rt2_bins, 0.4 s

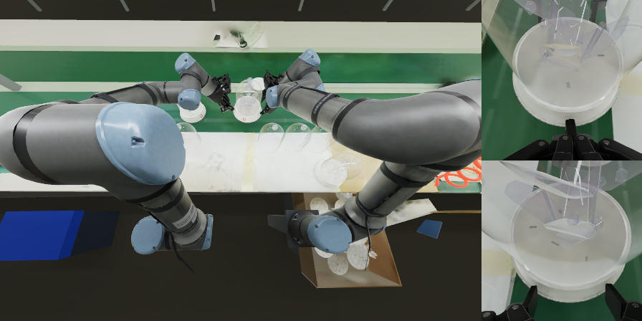R 610 -113 95, -5 52 -85, 100 8 -1, 76. L 595 45 104, 4 -52 -85, -100 -9 1, 0. Camera 71 -1 755, 33 0 -94, 0 -100 1

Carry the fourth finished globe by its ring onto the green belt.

0 134 130 110 128 128 128 36 134 129 111 128 128 128 255
